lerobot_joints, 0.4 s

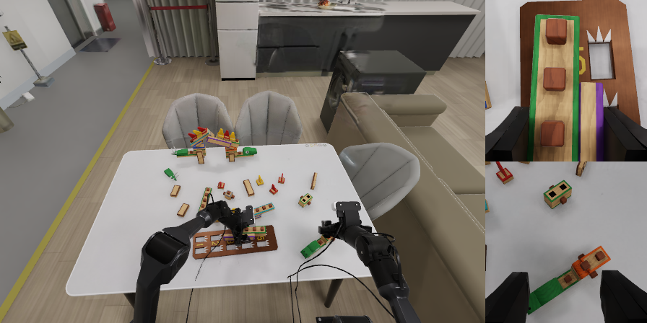R joints -3 55 -46 0 43 0, 270 -304 233, 67 -4 -74, -4 -100 1, 50. L joints -29 121 -82 -37 46 85, 344 -16 40, 0 -49 -87, -100 1 0, 47. Camera -68 23 907, 69 -3 -72, -5 -100 0
{"right_j1.pos": -3.2, "right_j2.pos": 54.8, "right_j3.pos": -45.5, "right_j4.pos": -0.1, "right_j5.pos": 42.9, "right_j6.pos": -0.5, "right_grip.pos": 62, "left_j1.pos": -29.2, "left_j2.pos": 121.1, "left_j3.pos": -81.8, "left_j4.pos": -37.2, "left_j5.pos": 45.6, "left_j6.pos": 84.8, "left_grip.pos": 59}

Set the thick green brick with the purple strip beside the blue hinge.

{"right_j1.pos": -3.2, "right_j2.pos": 54.8, "right_j3.pos": -45.5, "right_j4.pos": -0.1, "right_j5.pos": 42.9, "right_j6.pos": -0.5, "right_grip.pos": 63, "left_j1.pos": -28.9, "left_j2.pos": 122.6, "left_j3.pos": -81.5, "left_j4.pos": -38.3, "left_j5.pos": 44.5, "left_j6.pos": 86.7, "left_grip.pos": 2}
